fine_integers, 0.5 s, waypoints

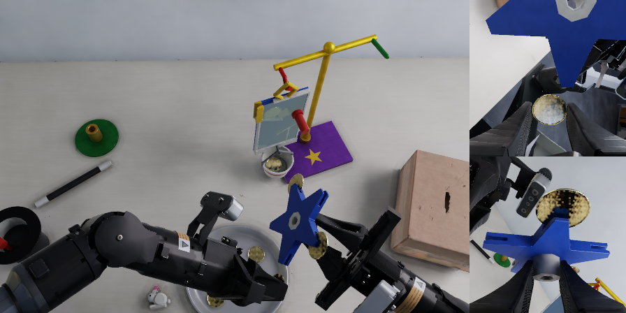R 185 -94 312, 56 82 12, 57 -49 66, 24. L 117 -39 283, -11 -83 -55, -44 -46 77, 32. Camera 2 -2 862, 47 2 -88, 2 -100 -1
18544,-9436,31211,-13023,-14709,-22073,2395,11669,-3886,28329,20888,-5554,1480,3230

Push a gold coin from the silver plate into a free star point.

18556,-9428,31210,-13013,-14714,-22068,1160,11301,-3828,29821,20575,-5682,1672,2146
